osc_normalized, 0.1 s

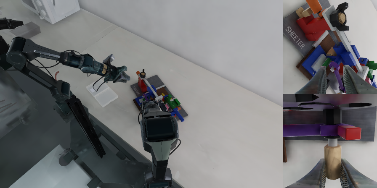R 206 -92 38, 18 12 -98, -34 -92 -17, 19. L 260 118 174, 62 -42 -67, 36 -60 71, 23. Camera -153 -356 907, 44 39 -81, 67 -75 0

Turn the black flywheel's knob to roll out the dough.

[0.025, 0.058, 0.012, 0.000, 0.000, 0.000, 1.00, 0.000, 0.000, 0.000, 0.000, 0.000, 0.000, 0.51]
